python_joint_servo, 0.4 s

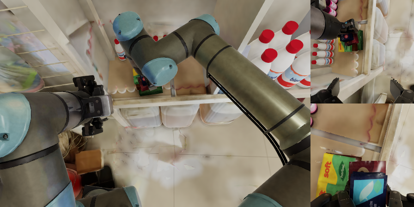R joints 131 -47 51 -94 -96 -72, 512 212 600, 4 -10 -99, -91 -41 0, 54. L joints -69 -46 -124 -75 80 277, 339 318 774, 44 -1 -90, -88 -22 -43, 88. Camera 177 108 1241, 35 11 -93, 12 -99 -7
right.servo_j([2.291, -0.817, 0.895, -1.632, -1.673, -1.259])
right.gripper.move(0.054)
left.servo_j([-1.209, -0.811, -2.159, -1.308, 1.404, 4.834])
left.gripper.move(0.088)

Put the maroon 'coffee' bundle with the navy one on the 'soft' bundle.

right.servo_j([2.282, -0.735, 0.760, -1.576, -1.673, -1.213])
right.gripper.move(0.015)
